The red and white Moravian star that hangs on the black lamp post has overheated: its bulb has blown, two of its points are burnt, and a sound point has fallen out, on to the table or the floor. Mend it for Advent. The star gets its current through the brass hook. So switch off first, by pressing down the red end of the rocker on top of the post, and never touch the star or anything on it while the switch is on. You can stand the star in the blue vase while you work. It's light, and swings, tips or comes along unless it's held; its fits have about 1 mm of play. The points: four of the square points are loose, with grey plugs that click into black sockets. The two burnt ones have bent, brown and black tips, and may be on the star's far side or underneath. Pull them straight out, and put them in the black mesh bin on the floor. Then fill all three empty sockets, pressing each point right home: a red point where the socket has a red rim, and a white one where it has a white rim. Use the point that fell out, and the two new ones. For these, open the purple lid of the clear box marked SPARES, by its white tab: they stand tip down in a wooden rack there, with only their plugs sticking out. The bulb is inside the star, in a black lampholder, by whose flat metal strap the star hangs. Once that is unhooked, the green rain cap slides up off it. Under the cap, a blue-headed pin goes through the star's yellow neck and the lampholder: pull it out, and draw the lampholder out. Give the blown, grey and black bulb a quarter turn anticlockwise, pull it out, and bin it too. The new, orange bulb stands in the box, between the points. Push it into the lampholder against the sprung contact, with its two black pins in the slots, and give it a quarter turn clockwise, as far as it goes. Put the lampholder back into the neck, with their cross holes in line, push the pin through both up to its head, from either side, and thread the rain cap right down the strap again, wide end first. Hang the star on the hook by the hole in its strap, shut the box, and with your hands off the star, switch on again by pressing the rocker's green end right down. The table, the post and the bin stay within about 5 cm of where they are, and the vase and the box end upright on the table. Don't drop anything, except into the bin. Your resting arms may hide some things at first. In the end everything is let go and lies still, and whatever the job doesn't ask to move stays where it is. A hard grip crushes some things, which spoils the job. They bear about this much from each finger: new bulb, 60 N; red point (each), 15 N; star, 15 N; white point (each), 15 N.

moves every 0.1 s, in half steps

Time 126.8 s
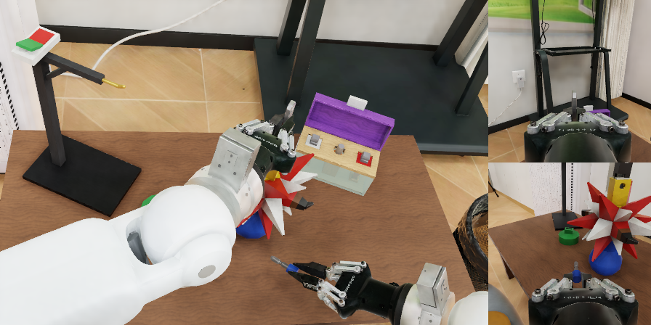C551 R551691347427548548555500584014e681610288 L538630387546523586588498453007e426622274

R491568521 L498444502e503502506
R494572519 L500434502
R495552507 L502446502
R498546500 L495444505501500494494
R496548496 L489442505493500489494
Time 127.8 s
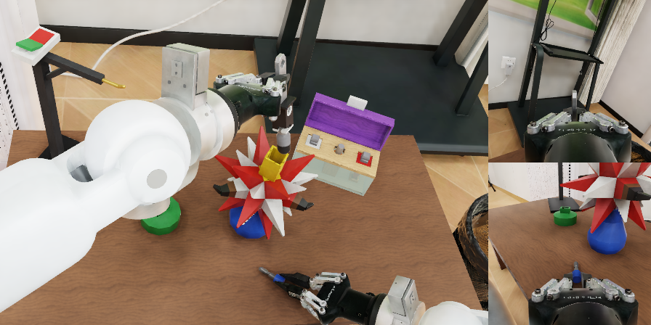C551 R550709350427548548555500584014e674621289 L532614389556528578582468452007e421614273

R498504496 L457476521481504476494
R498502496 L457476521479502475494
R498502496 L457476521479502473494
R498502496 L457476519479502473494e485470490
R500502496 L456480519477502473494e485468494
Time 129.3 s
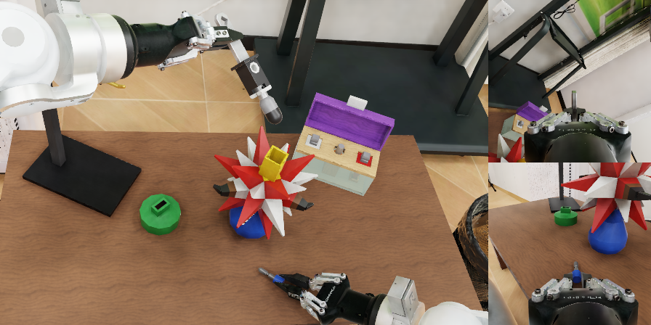C551 R549709350427548548555500584014e674622289 L514608397577524559547416472007e415602269

L496494504e494480501
L500494500e494480501
L498496502
hold
L500496500
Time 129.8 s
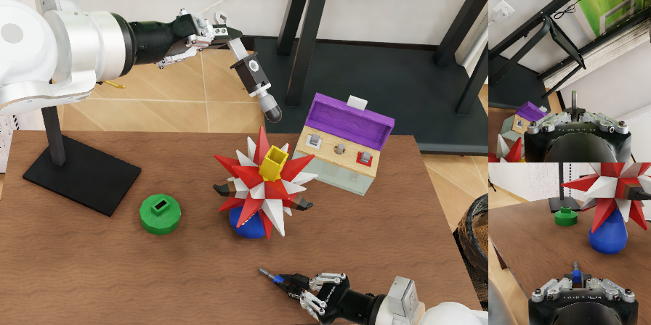C551 R549709350427548548555500584014e674621289 L513608397577524559547416472007e414600270

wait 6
R500498500
R500496500
R500496502498502500519
R500496502500502500519
R498494504502502500516
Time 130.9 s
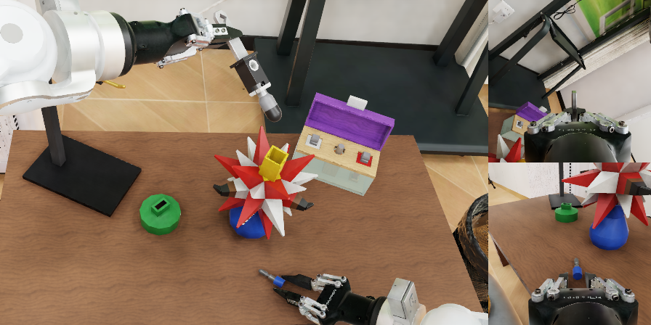C551 R550711348428550548555500584029e675621289 L513607397577524559547416472007e414600269

R495488509502500502505
R493488509
R497490512
R499494508
R519460492502502504507
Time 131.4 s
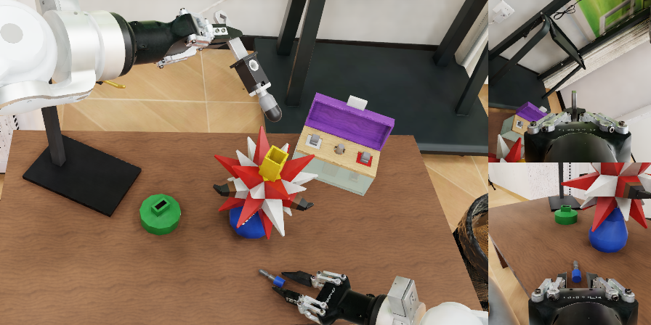C551 R550708349427548548555500583032e675620289 L513607397577524559547416472007e414600269

R539426476501502506507
R526404483500502516505
R498394498501504526500
R485396508502504532500
R483404508502504534500
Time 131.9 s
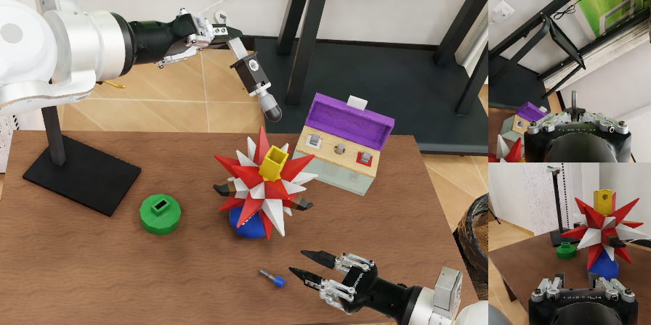C551 R552686348421534551557509582038e682609285 L513607397577524559547416472007e414600269

R487416511502506534500
R485420508502506534500e500510484
R485426508502504534500e496520483
R483426510502504536500
R484432512502506534500
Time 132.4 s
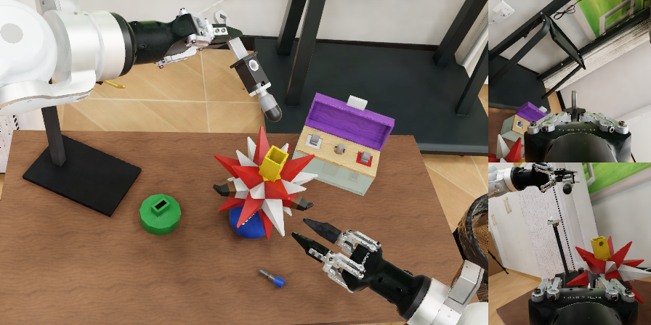C551 R547663352417504556555527579038e681613282 L513607397577524559547416472007e414600269

R484434512502506534500
R482434512502506536500
R482434512502506536500e475556475
R483436510502504534500e470564464
R488438515502506536500
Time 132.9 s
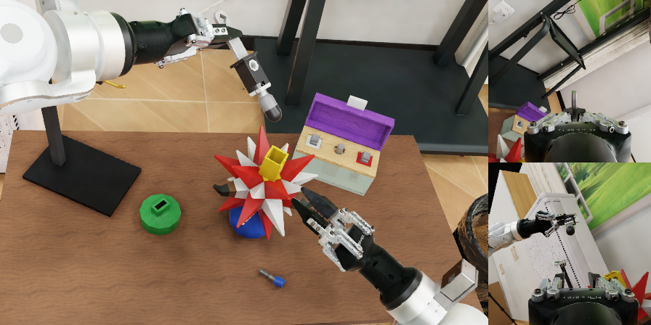C551 R542645355423477559547542578038e675625278 L513607397577524559547416472007e414600269

R488442517502508536500
R484446514502506536500e448574466
R482458512502506536500e435584456
R488474517502508536500
R484484520501504524500
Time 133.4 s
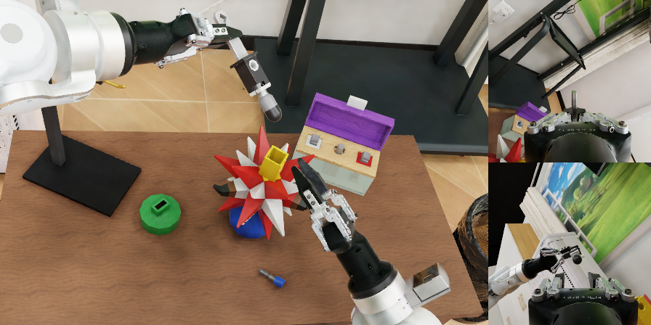C551 R538633358436454562537553576038e663641273 L513607397577524559547416472007e414600269

R479488522501502510500e449546472
R482486520e454540462
R492490519499504506500
R494494515
R491494509
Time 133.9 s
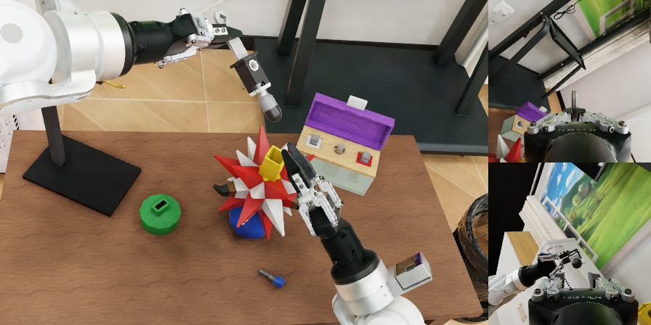C551 R533630362440450563535555576038e653649268 L513607397577524559547416472007e414600269

R491492509500500502500e462526463
R489492509e451532452
R496496514497502506500
R499498510
Re480510482
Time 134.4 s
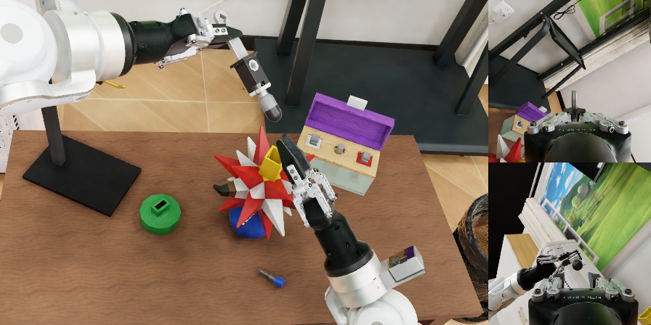C551 R531629364441449563533556576038e646653263 L513607397577524559547416472007e414600269

Re484508482
R502504500
hold
hold
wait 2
R490484517504496502500
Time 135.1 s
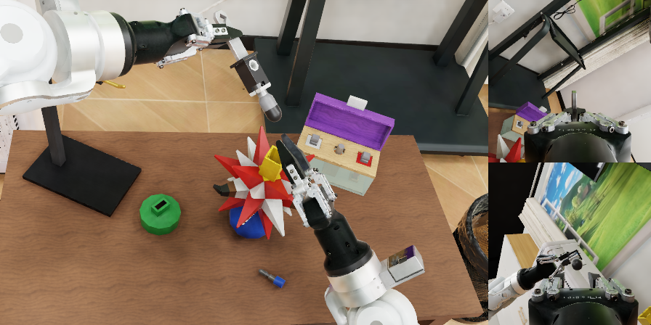C551 R531629365441449563532556576038e644654261 L513607397577524559547416472007e414600269

R480468534505492505500
R477462540506496503500e459520525
R476468533e456520511
R479472528
R479472528
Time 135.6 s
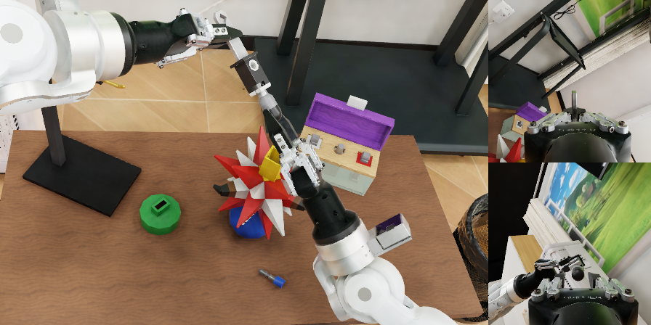C551 R526622372440447560530554578038e637658266 L513607397577524559547416472007e414600269

R486482516
R493492505
R498500500500498500462
R498500500500498500462
R500500500500500500474e495502495
